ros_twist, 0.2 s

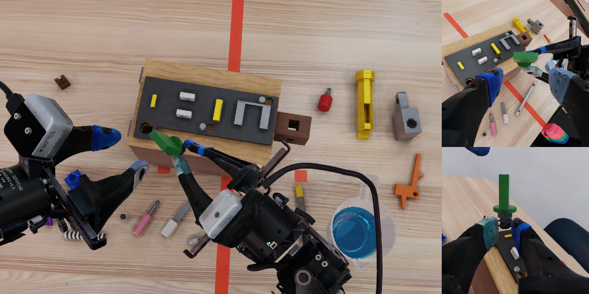R 264 52 240, 65 76 -2, 72 -61 35, 14. L 247 102 292, 50 -74 -45, -68 -66 32, 46. Camera 128 1 819, 24 1 -97, 6 -100 0

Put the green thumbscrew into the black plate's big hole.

right_twist: {linear: {x: -0.002, y: 0.001, z: 0.000}, angular: {x: 0.00, y: 0.00, z: 0.00}}
right_gripper: {position: 0.000}
left_twist: {linear: {x: 0.003, y: 0.000, z: 0.005}, angular: {x: -0.03, y: 0.01, z: 0.00}}
left_gripper: {position: 0.047}
